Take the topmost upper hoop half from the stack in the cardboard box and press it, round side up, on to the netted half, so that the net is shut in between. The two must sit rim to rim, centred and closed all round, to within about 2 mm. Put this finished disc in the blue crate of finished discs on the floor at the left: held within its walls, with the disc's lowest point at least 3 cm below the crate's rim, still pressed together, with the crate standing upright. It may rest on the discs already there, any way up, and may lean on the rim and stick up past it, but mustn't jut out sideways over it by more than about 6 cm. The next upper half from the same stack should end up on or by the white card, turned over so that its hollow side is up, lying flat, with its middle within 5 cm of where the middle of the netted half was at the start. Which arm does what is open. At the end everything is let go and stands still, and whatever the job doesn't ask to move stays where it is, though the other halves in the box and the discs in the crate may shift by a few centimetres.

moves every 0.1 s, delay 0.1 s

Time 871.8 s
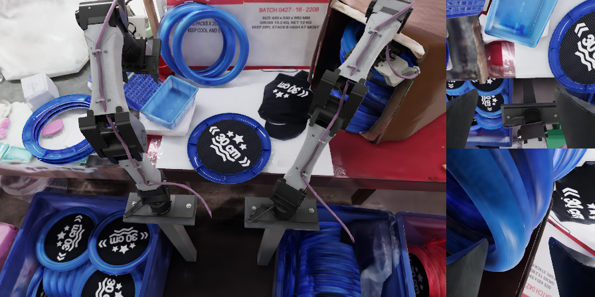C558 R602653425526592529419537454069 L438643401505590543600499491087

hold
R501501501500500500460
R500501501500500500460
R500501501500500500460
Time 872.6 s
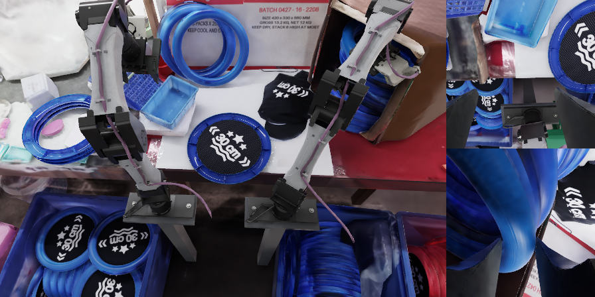C558 R603653426526592530419538455037 L438643401505590543600499491087

R499502500
R499502500
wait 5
R499498499500501499490
R497495499502501497490
R496491499503501496490
R496488498503501495490
R497488500503501495490
R499489501503501496490
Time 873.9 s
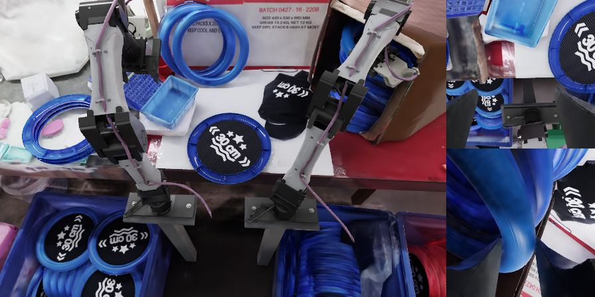C558 R602653424527591531419539455037 L438643401505590543600499491087

R501489502503501496490
R501489502503501496490
R501489502502501496490
R501489502502501496490
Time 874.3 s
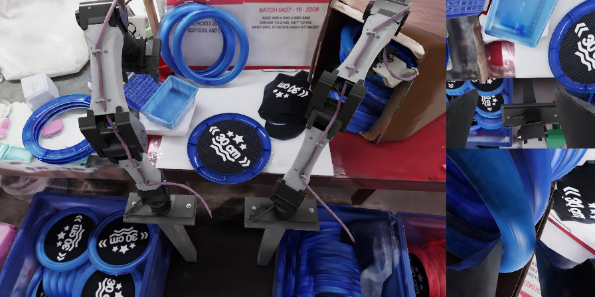C558 R601652424528591531420539455037 L438643401505590543600499491087

R501489502503501496490
R502490501503500497490
R502491500
R501496498
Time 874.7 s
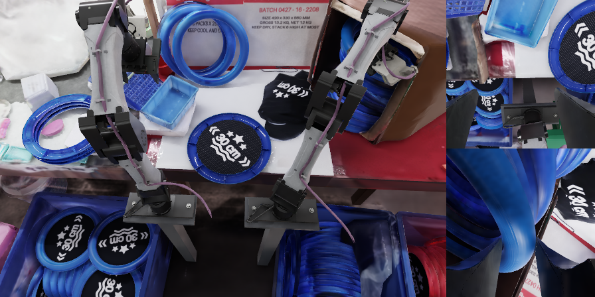C558 R601651425530590532420542457037 L438643401505590543600499491087

R502498499
R502498499
R502498500
R501498500
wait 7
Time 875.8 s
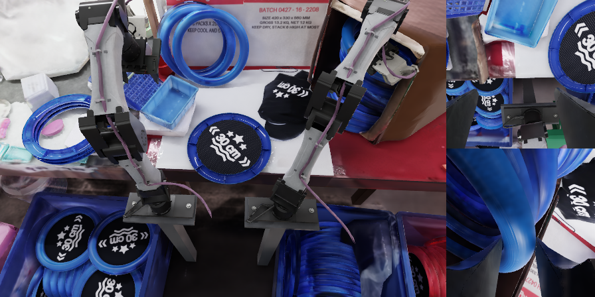C558 R601650425530589533421543457037 L438643401505590543600499491087

hold
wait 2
R501503499498500502490
R502506499497500504490
R505510500496499505490
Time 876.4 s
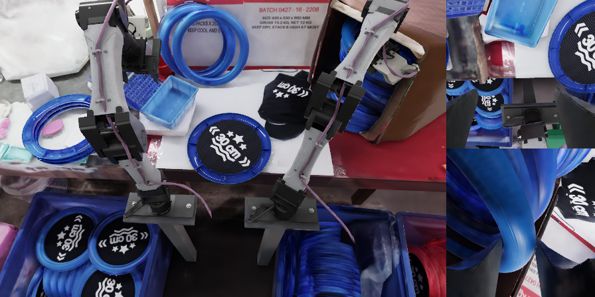C558 R601648424531589533421543456037 L438643401505590543600499491087

R508519502495499507490
R508523503495499507490
R506520504497499506490
R503515504498499504490
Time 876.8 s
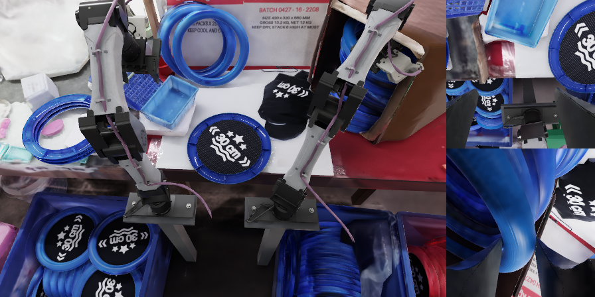C558 R602648424528591531420540455037 L438643401505590543600499491087

R502514504498500504490
R503514503498500504490
R503514503498500504490
R502513502498500504490
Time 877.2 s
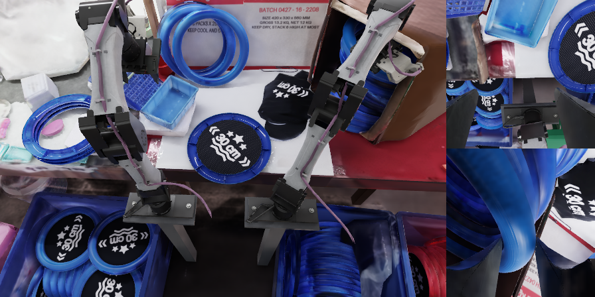C558 R602649424527591531420539454037 L438643401505590543600499491087

R501509501
R500504501
hold
R501501500500500500514
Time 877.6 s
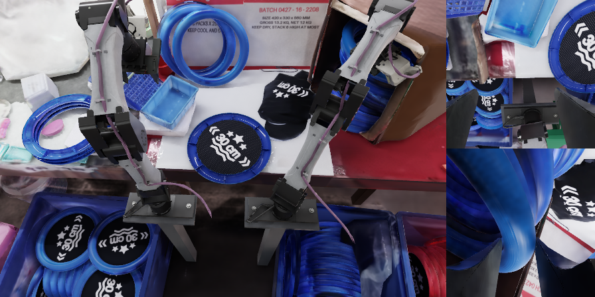C558 R602652425524592530419536454037 L438643401505590543600499491087

R501500500500500500510
R501501500500500500508
hold
hold
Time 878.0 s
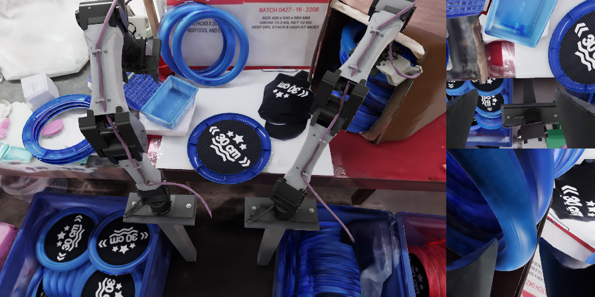C558 R603652425524592530419536454046 L438643401505590543600499491087

hold
R500503501
R501505501
R501505501
R499506499
R499507499
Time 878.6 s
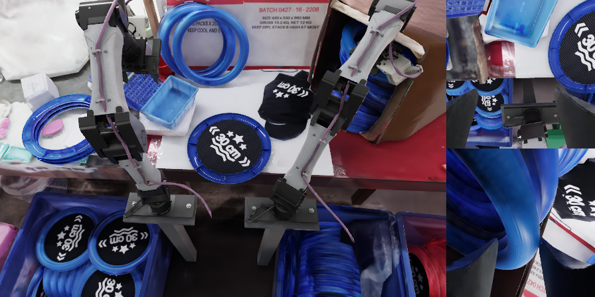C558 R603651425525592531419538454046 L438643401505590543600499491087

R499507499
R499507498
R499507498
R499505498
hold
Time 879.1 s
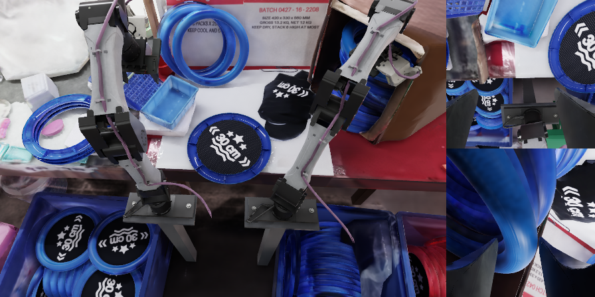C558 R603653425524592530419536454046 L438643401505590543600499491087

hold
R499498499
R499498500
R499498500
R500498500
R499498499
R500498500
R499497500
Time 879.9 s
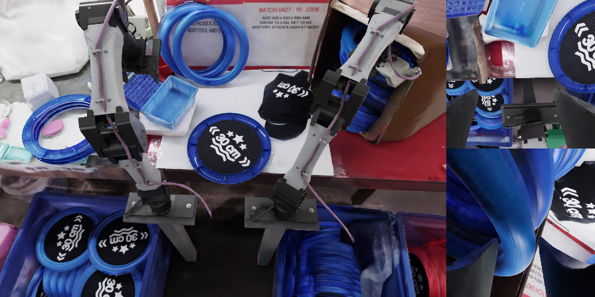C558 R603654425524593529419536454046 L438643401505590543600499491087

R499497500
R500497500
R500497500
R500497500
R500497500
R500497500
R500497500
R500497500
R500497500
R500497500500500499460
R500497500500500499460
R500497500500500499465
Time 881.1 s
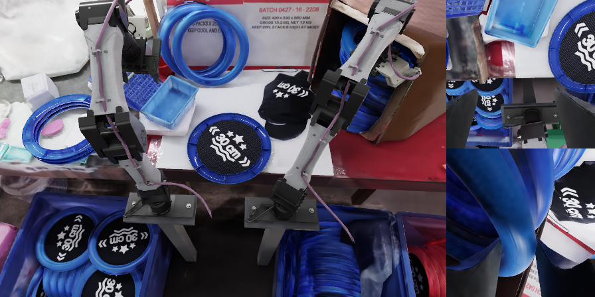C558 R603654425524593529419535454037 L438643401505590543600499491087

R500498501500500499465
R500499501500500499465
hold
hold
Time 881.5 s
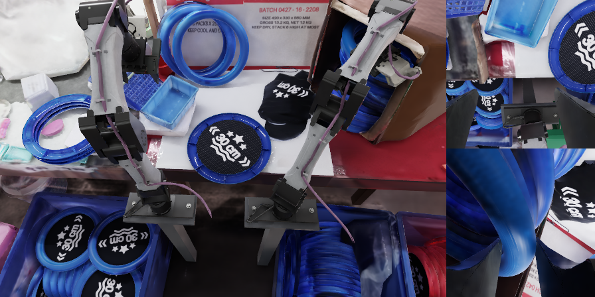C558 R603653425524592529419536454037 L438643401505590543600499491087

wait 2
R500497500501501498490
R498493500503501497490
R496490500504502496490
R493490498503502496490
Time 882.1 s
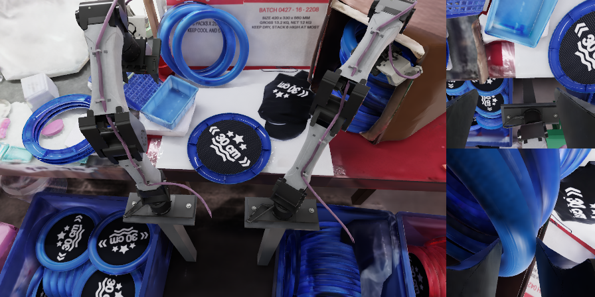C558 R604652425527591531420539455037 L438643401505590543600499491087

R493495498502502498490
R496501499
R498506499
R498507499
